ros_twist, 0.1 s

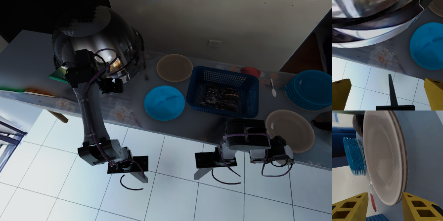R 57 -544 66, 48 -74 -47, -27 39 -88, 40. L 277 270 310, 45 -3 -89, -1 -100 2, 93. Camera -186 26 934, 47 -1 -88, -5 -100 -2

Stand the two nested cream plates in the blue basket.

right_twist: {linear: {x: 0.001, y: 0.005, z: -0.002}, angular: {x: 0.03, y: -0.01, z: 0.03}}
right_gripper: {position: 0.040}
left_twist: {linear: {x: 0.000, y: 0.000, z: 0.000}, angular: {x: 0.00, y: 0.00, z: 0.00}}
left_gripper: {position: 0.093}
